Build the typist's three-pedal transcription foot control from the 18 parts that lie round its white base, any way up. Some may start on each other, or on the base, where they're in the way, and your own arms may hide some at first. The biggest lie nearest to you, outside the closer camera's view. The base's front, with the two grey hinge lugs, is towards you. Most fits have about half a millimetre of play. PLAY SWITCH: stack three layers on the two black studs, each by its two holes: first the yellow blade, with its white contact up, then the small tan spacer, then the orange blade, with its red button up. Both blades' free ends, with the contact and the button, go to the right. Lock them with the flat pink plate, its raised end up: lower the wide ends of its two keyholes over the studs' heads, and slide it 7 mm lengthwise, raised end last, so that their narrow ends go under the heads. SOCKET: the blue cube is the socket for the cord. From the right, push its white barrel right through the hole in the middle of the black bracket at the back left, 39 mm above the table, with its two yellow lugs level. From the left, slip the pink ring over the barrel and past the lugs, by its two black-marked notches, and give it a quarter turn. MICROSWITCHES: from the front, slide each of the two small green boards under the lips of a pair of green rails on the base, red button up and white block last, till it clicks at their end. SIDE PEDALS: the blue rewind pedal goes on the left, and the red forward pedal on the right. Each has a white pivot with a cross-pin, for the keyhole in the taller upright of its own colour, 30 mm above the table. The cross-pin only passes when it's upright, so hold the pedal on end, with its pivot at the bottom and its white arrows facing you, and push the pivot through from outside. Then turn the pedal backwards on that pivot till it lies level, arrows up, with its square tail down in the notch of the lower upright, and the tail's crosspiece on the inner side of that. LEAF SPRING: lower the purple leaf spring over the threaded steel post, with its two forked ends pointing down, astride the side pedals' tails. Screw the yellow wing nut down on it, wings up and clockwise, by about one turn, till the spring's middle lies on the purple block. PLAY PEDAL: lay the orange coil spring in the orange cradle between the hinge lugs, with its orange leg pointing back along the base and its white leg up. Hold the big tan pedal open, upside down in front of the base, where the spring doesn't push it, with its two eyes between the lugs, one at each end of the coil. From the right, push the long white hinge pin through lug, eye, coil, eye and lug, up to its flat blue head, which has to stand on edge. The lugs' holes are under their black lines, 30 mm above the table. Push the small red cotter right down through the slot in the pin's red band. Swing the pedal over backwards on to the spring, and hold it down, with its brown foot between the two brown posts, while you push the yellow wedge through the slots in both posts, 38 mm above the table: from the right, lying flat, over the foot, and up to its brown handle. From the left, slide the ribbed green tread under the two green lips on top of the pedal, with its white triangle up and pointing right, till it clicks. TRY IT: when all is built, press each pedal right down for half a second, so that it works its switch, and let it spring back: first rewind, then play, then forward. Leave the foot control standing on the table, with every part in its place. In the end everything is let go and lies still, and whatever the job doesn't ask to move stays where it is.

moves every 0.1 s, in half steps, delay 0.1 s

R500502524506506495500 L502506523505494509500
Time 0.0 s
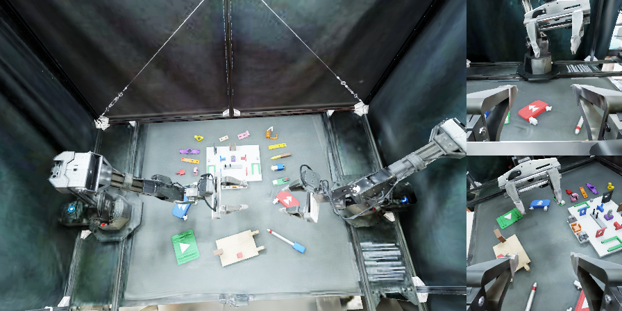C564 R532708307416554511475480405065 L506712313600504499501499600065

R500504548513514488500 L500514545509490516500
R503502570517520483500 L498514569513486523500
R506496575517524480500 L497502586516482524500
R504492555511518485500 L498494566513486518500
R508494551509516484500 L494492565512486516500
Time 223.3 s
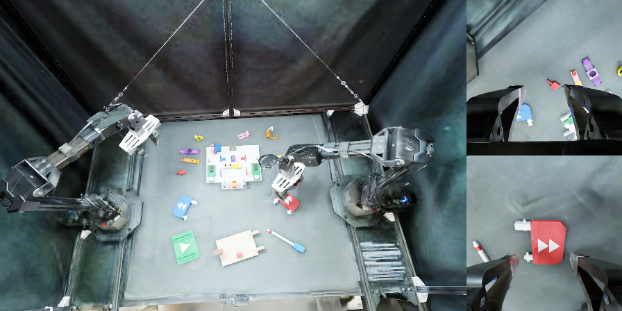C564 R545747323504595470431481430064 L418718360500600500441500419045

R511508501
R511508501
R514512498497500494500
R519518497498500491500
R522522494498500491500
R522522494498500491500
R517518495499500493500
R516518494499500493500
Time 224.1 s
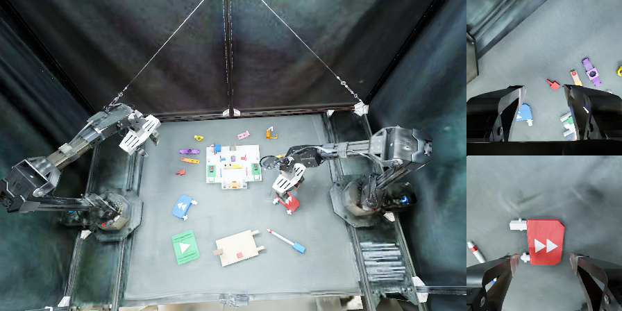C564 R546749323506595470430482431064 L418718360500600500442500419045

R515520490497502494500
R513518491
R513520494
R513522496
R513522496
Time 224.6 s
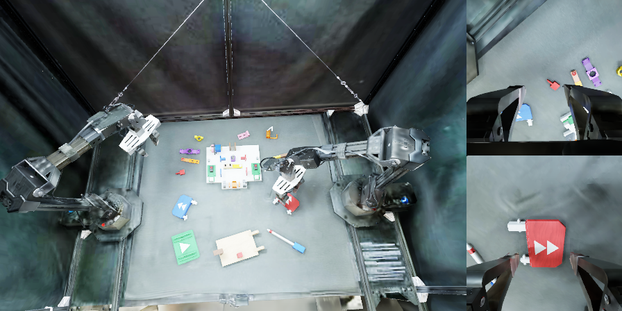C564 R546751322506595469429482431064 L418718360500600500442500419045

R514522498
R514524498
R514520498
R513518496
R514516495
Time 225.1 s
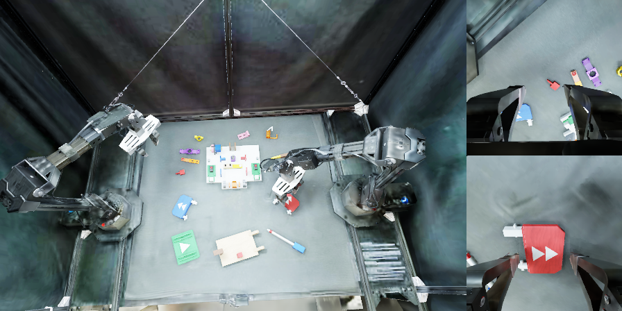C564 R546754322506595469429482432064 L418718360500600500442500419045

R516516497
R516516497
R513516496
R514518498
R500500500500500500500
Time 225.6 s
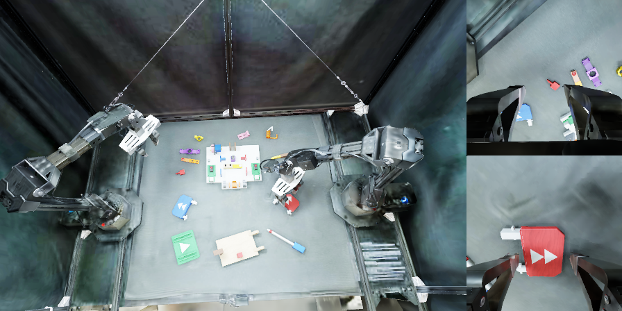C564 R547755322506595469429482432064 L418718360500600500442500419045

hold
R501500501
hold
R501502501
R501504501
R501504501500500500494
R501504501500500500494
R503504500501500499487
R506504500500498497487
R506504500500498497487
R506504500499498499487
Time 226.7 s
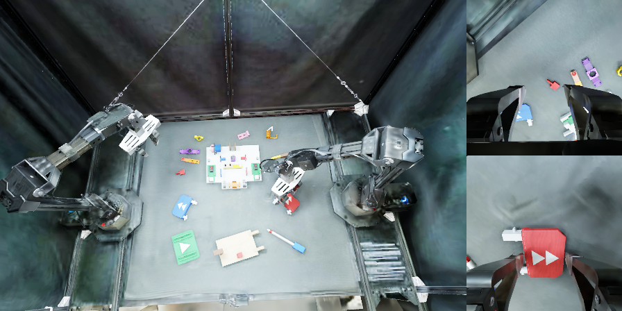C564 R546755322505595469429482432052 L418718360500600500442500419045

R506504500500498497494
R506504500500498497494
R506504500500500497494
R506504500500500497504
R506500500
R506494500
R506484500
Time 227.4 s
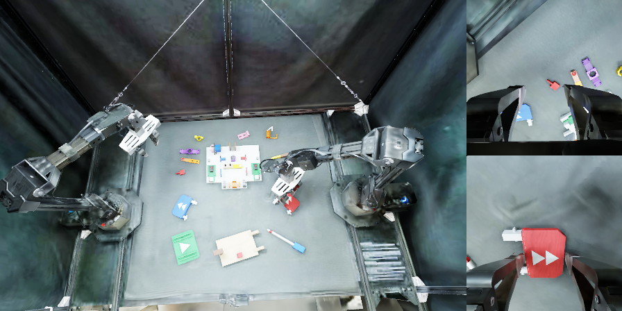C564 R546755322505595469429482432052 L418718360500600500442500419045

R504474502
R501468501
R501466501
R500468503
R500470503
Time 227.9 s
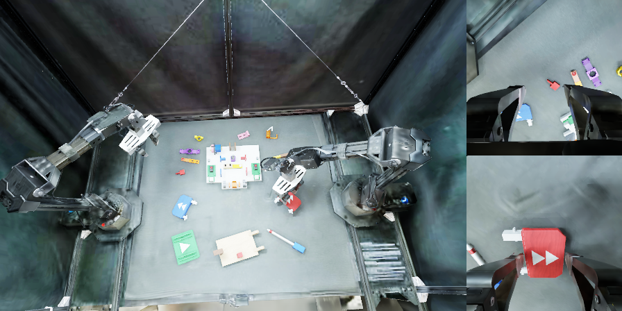C564 R547750321506595469429482432052 L418718360500600500442500419045

R500478503
R501484501
R500492503
R501496501
R503496503
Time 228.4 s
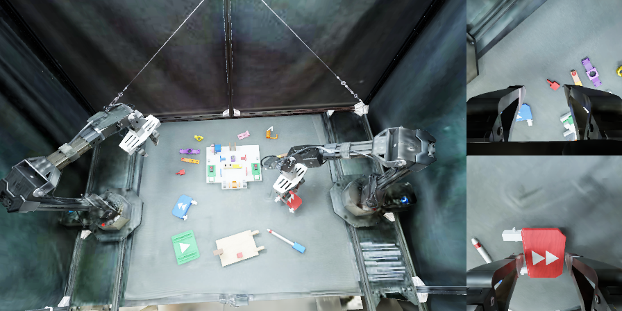C564 R547747321506595469429482432052 L418718360500600500442500419045

R503496503
R500496503
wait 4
R499490514513504494500
R497480527526510490500
R503480530535510485500
R505484530536510484500
R510492532535510482500
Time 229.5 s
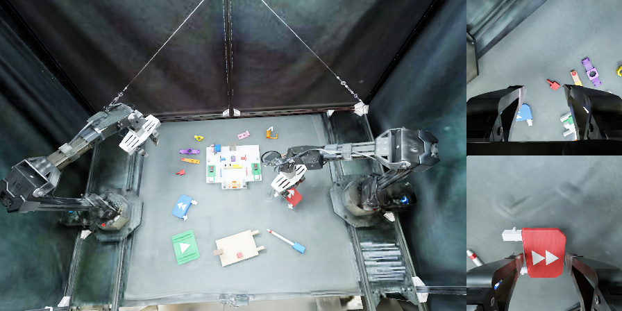C564 R547744325511598483423498436052 L418718360500600500442500419045

R511496533536512484500
R514502533538512482500
R514504533538512482500
R512504535538512485500
R509502537539512487500
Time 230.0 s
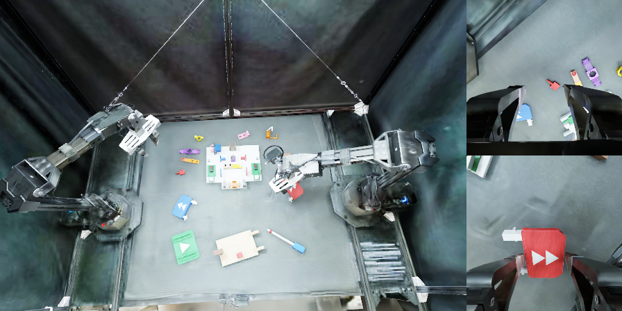C564 R549743332522597508417523449052 L418718360500600500442500419045

R506500537542510490500
R504498537543510491500
R498494537541510495500
R498494537543508497500
R492490536543508500500
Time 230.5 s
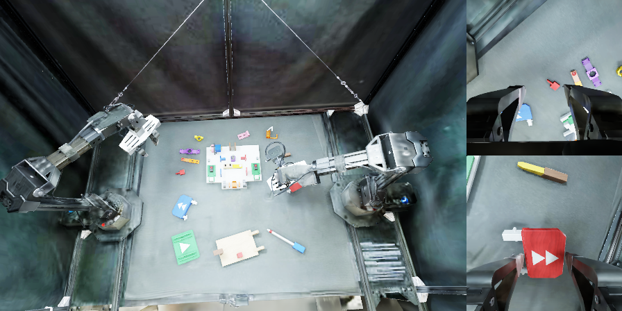C564 R549742339529590534413539469052 L418718360500600500442500419045

R490488533542506502500
R484484533544506507500
R483482532542506508500
R477480528542504511500
R476480527543502512500
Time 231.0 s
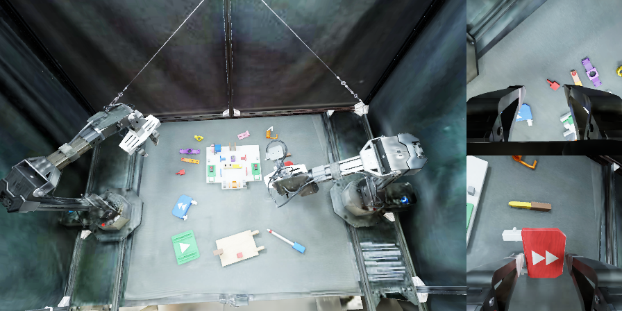C564 R546738345527577557409540489052 L418718360500600500442500419045

R472478522542500514500
R470476521542500517500
R468476518540498518500
R466476517539498519500
R462476512538496522500
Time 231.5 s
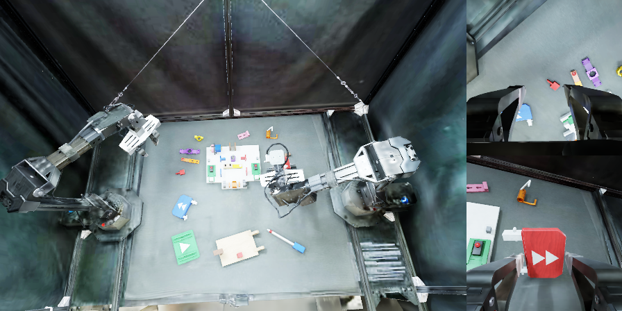C564 R540733349519561577404527502052 L418718360500600500442500419045

R463478509538494522500
R460480503538490522500
R460484501538490522500
R459496496538486522500
R456506493537484521500
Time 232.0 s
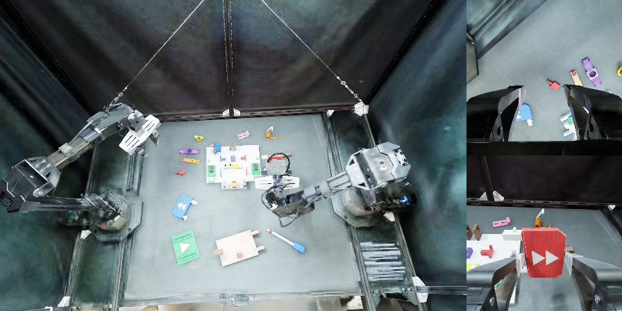C564 R532730350506541591400507503052 L418718360500600500442500419045

R468528494528488513500
R479540497517492504500
R486542499511494501500
R489532499508496500500
R486524499506496500500
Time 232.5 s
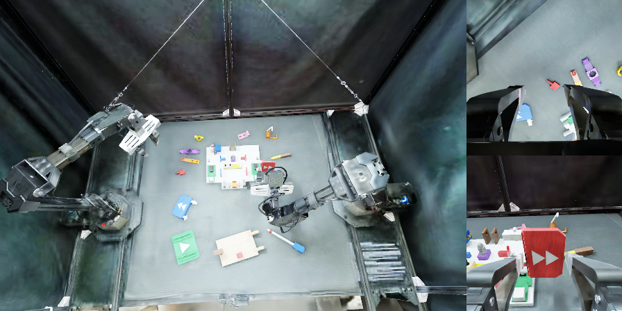C564 R526736349498528596400497498052 L418718360500600500442500419045

R482516500
R482510500
R483510502
R490506504
R490506504
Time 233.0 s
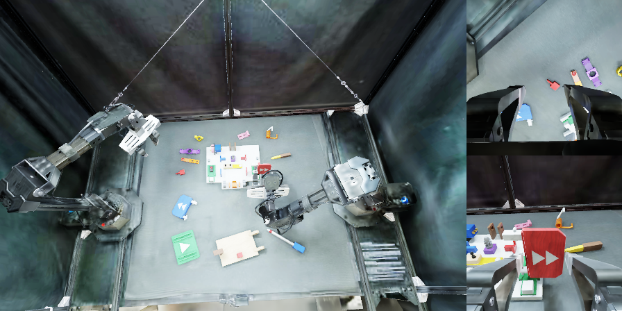C564 R523739348496527596400496497052 L418718360500600500442500419045

R488504505
R490506507
R494502508
R500500508
R501500507
